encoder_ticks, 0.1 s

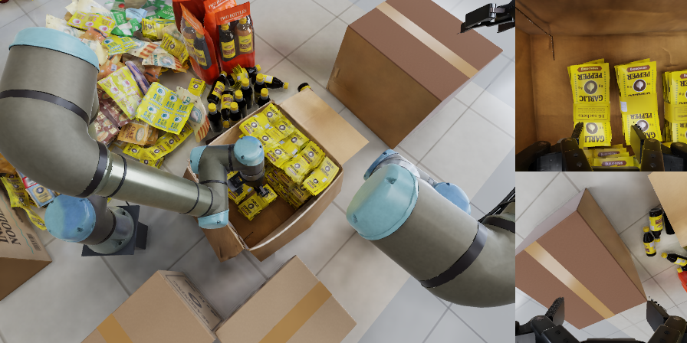R joints 46 -127 111 -96 -69 -41, 379 -537 619, 49 2 -87, -2 100 1, 88. L joints 2 -67 126 -152 -90 -32, 147 11 161, 0 -4 -100, 82 57 -2, 53. Camera -163 5 1120, 36 -1 -93, -3 -100 -1
2569,606,3310,954,1257,1587,88,2067,1288,3478,323,1019,1678,53

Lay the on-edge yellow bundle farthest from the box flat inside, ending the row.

2569,606,3310,954,1257,1587,88,2031,1114,3519,413,1069,1616,52
